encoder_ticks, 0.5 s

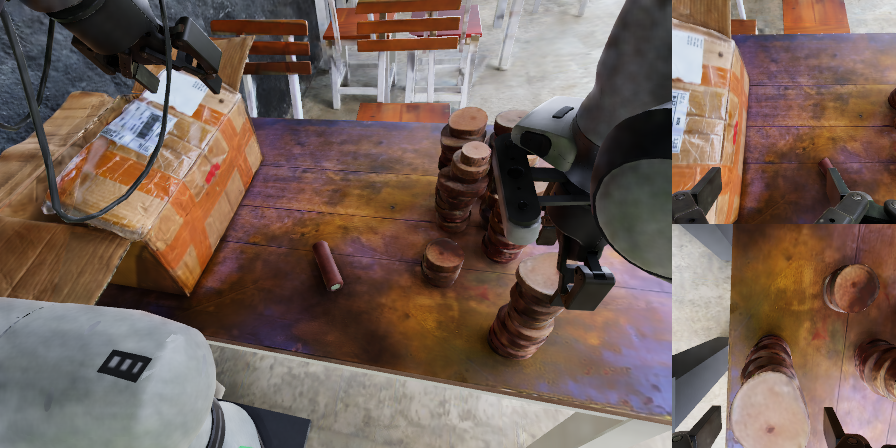R joints 34 -40 -3 -169 -7 131 -59, 265 -135 193, 6 -2 -100, 99 9 5, 83. L joints 4 -64 6 -162 1 125 7, 350 339 385, 47 -1 -88, 0 -100 2, 88. Camera -38 25 617, 61 23 -76, 22 -97 -11
2437,1597,2009,128,1967,3535,1374,83,2092,1324,2113,206,2060,3474,2126,88

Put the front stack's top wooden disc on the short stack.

2427,1593,2017,125,1967,3534,1373,25,2092,1324,2113,206,2060,3474,2126,88
